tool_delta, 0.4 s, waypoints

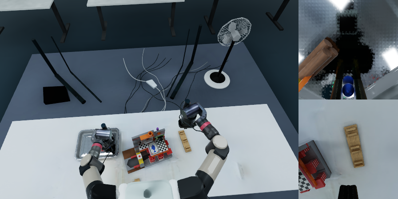R 250 1189 580, 0 100 -1, 100 0 0, 0. L -355 1411 521, 0 100 0, 66 0 75, 15. Camera 1426, -1 82 57, 100 2 0

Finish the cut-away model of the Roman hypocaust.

R500500500500500500500 L454609396483496522485
